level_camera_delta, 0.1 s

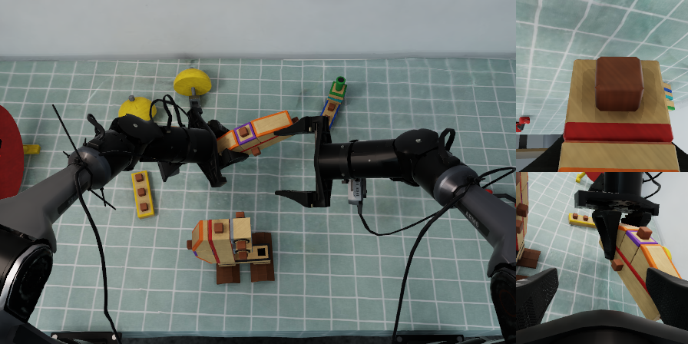R 42 692 319, -83 52 21, -2 -40 91, 93. L -41 727 364, 69 67 29, -33 -7 94, 31. Camera 852, 0 92 40, 100 0 0

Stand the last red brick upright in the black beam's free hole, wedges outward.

R507504513499506500501 L495504488522526519469
